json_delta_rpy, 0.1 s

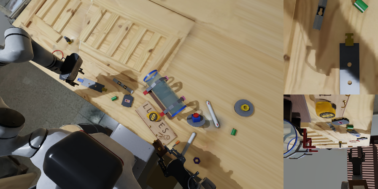R 158 -166 229, 29 95 -11, -96 29 -3, 30. L 210 351 104, 0 -1 -100, -98 -18 0, 58. Camera 228 -95 763, 11 19 -97, 54 -84 -10

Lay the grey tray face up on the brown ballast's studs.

{"right": {"grip": 0.00}, "left": {"grip": 0.88}}
